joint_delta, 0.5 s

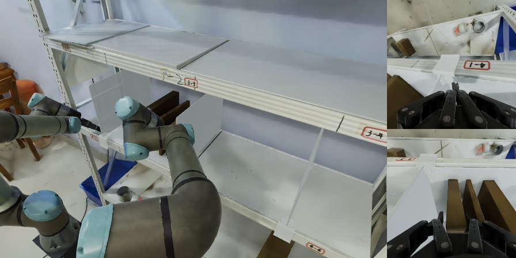R joints 133 -81 96 -136 -117 37, 466 105 145, 64 0 -77, 1 100 0, 48. L joints 119 -95 129 -149 -131 30, 422 539 31, 58 -41 -70, 26 91 -32, 0. Camera -161 -411 778, 68 43 -60, 53 -85 0

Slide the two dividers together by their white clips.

R535453472591482534496 L500500500500500500499
